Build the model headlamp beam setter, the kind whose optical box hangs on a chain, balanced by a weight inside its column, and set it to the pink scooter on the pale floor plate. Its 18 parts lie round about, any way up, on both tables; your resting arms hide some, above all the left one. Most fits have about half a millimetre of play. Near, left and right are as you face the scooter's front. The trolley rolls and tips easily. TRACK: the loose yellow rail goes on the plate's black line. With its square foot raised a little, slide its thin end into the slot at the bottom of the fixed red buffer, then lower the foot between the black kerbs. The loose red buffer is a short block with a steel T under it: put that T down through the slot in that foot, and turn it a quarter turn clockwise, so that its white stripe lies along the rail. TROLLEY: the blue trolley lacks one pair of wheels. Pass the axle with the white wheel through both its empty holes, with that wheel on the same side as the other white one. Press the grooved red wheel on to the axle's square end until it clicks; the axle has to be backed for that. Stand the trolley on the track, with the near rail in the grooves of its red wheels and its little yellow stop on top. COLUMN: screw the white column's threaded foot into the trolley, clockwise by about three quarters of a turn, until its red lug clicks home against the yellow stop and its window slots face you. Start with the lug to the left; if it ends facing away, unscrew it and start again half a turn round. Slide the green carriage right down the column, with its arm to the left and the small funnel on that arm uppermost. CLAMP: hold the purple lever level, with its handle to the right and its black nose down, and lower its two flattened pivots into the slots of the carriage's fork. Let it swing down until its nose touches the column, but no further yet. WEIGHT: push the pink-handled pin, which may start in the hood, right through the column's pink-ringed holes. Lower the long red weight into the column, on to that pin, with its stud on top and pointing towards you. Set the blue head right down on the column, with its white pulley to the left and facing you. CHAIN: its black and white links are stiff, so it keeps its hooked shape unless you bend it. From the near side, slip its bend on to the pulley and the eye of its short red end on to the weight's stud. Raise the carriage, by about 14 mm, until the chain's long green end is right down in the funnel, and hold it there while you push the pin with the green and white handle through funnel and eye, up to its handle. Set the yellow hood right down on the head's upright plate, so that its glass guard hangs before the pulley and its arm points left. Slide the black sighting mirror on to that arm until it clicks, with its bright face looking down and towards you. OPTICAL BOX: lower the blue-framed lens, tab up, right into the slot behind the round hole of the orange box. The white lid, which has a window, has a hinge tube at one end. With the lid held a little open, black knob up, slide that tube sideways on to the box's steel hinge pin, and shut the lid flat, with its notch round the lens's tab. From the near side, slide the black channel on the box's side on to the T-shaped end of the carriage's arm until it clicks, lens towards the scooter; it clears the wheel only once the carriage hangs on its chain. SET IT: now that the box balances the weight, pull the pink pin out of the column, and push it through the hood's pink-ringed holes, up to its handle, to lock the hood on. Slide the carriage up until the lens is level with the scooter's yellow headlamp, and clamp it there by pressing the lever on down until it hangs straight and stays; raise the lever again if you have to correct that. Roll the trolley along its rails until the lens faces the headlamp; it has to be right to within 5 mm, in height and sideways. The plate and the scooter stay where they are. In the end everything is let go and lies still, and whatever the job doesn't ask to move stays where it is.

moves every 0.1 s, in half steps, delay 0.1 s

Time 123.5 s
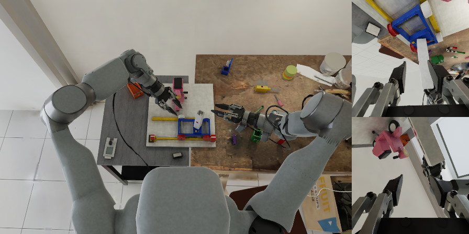C566 R538753375410520540456455423049e599649318 L503764374562570463552500586036e416668332

hold
hold
hold
R493496500508486495500
R489492498515474491500
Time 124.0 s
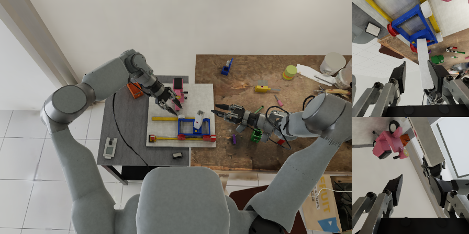C566 R538753374409520537458456421049e601650317 L503764374562570463552500586036e416668332

R489492502519470489500e512508496
R491492503521470490500e518510495
R494492506520472491500
R492492505520470491500
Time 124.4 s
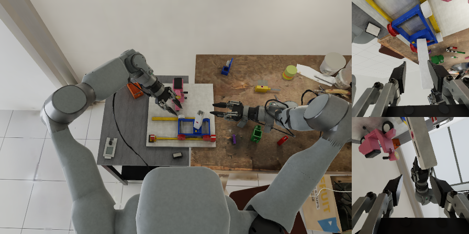C566 R536752373405523521472469409049e602651317 L503764374562570463552500586036e416668332

R492494502519470489500
R489492502520470487500
R489492502520470487500e504502498
R489490502520470487500e502502501
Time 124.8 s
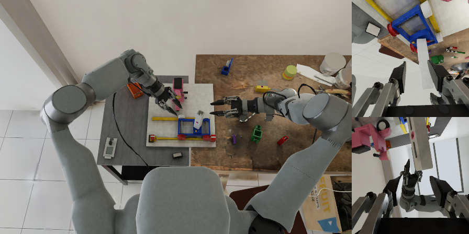C566 R534751372405531501494484401049e601651318 L503764374562570463552500586036e417668332

R491490503518472487500
R490492501517472485500 Le507490500
R487492501518472483500e489492502 Le507490500
R487490501518472483500e494492498
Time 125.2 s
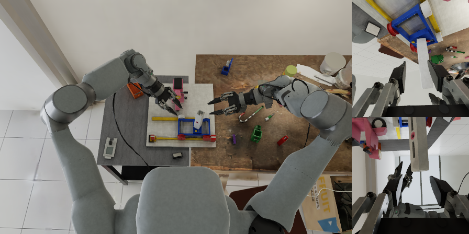C566 R533750371410542486513495401049e599650318 L503764374562570463552500586036e417668332

R488488504519472486500
R489490502517472485500
R488492500518470483500
R488490500518470483500e491490499
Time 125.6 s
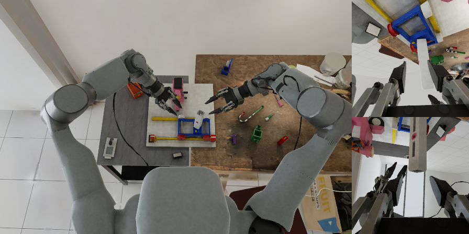C566 R531749371419553476530503405049e596648319 L503764374562570463552500586036e417667332

R486488500518472483500e492488497
R485488502518474483500
R486490500517474480500
R485490497518474479500e481478497
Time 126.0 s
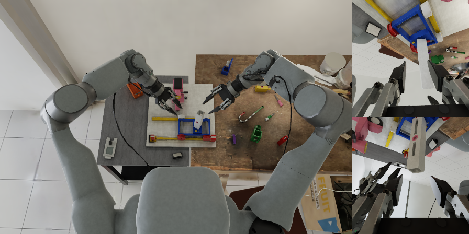C566 R529748371434568468551509415049e592644319 L503764374562570463552500586036e417667332

R486492496517476478500e491480492
R482488495517476480500
R484492495517476478500
R484492495517476478500e478476493
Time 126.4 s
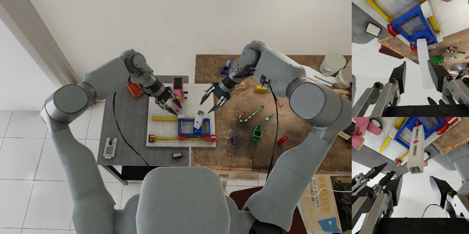C566 R527747370452582467567509426049e588639318 L503764374562570463552500586036e417667332

R485492493516476475500e488484492
R481490493516478479500
R484492495510486488500
R490496494508488488500e501498498
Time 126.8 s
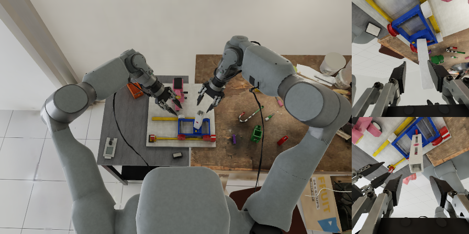C566 R525746369469591471577506437049e584635316 L503764374562570463552500586036e417667332

R496498495511486483500e504502500
R484496492510484485500
R487496491510484485500
R491496496510484485500e486492500
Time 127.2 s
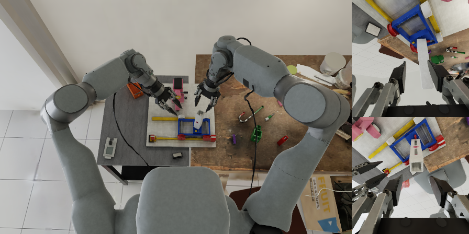C566 R524745369483595476583501445049e582634316 L503764374562570463552500586036e417667332

R493496496505490492500e499502502
R492500495
R502504497
hold
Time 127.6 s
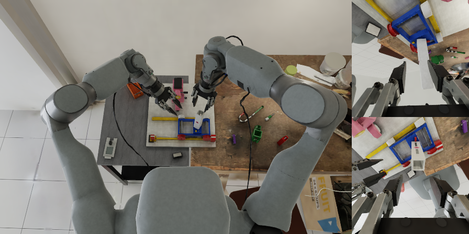C566 R523745369487597478586499449049e581633316 L503764374562570463552500586036e417667332

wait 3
R504516500
R506530502499500502500
R508542503
R509542501501502503500e530536517
R507538500e534538514
